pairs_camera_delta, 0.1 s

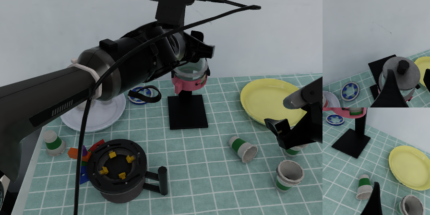R 250 13 541, -25 -19 95, 87 -47 13, 75. L 46 -137 548, 35 -34 88, 93 23 -28, 45. Camera 586, -4 -68 -73

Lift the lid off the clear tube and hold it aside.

R: position x=+27 y=+54 z=-12 rotation rx=+5.0 ry=-3.4 rz=+3.4 grip=-1 | L: position x=+2 y=-1 z=+1 rotation rx=-0.1 ry=-0.1 rz=-0.8 grip=+1
